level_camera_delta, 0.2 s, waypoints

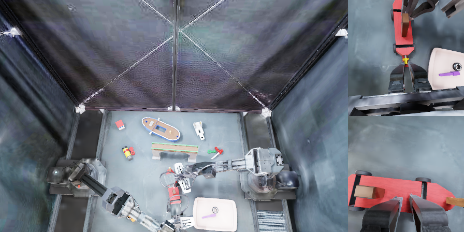R 16 1208 198, -48 86 -15, -30 -1 95, 9. L 35 1223 58, -1 80 60, 98 -11 17, 9. Camera 1251, 1 90 44, 100 -1 0

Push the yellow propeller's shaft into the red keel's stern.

R498503500500500499499 L500497485499504499491
